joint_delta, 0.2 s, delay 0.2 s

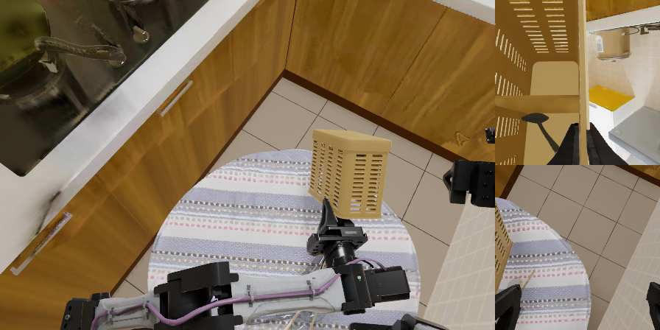R joints -14 74 91 -80 -5 -12, 271 -363 302, 46 -2 -89, -2 -100 2, 90. L joints -80 139 115 -54 -81 112, 252 -139 170, 98 15 -16, -12 98 16, 4. Camera 31 13 854, 40 3 -92, 7 -100 0

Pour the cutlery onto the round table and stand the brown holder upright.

L500511513459494476496
